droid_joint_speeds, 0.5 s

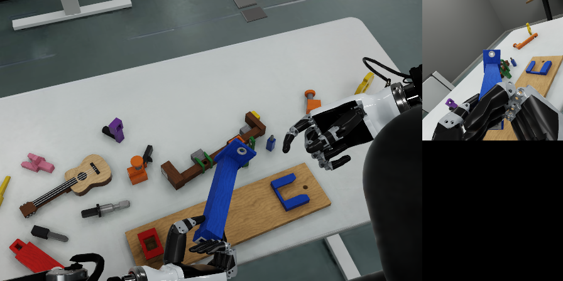R joints 100 -60 -13 103 26 23 -27, 306 -43 324, -21 94 27, 60 34 -73, 46, tips -47 118 180, -50 183 196, -52 124 145, -72 130 134, -91 136 124. L joints -44 58 -9 -114 -104 17 26, 293 90 166, 86 -46 -24, -51 -68 -53, 31, tips 51 110 186, 55 177 196, 55 125 144, 76 130 135, 96 133 126. Camera -14 172 858, 56 -15 -82, -26 -97 0

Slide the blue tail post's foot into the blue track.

[-0.17, 0.07, -0.06, -0.03, 0.33, -0.13, 0.06, 0.44, 0.000, 0.000, 0.000, 0.000, 0.000, 0.000, 0.000, 0.000, 0.000, 0.000, 0.000, 0.000, 0.000, 0.000, 0.000, 0.00, 0.00, 0.00, 0.00, 0.00, 0.00, 0.00, 1.00, 0.000, 0.000, 0.000, 0.000, 0.000, 0.000, 0.000, 0.000, 0.000, 0.000, 0.000, 0.000, 0.000, 0.000, 0.000]
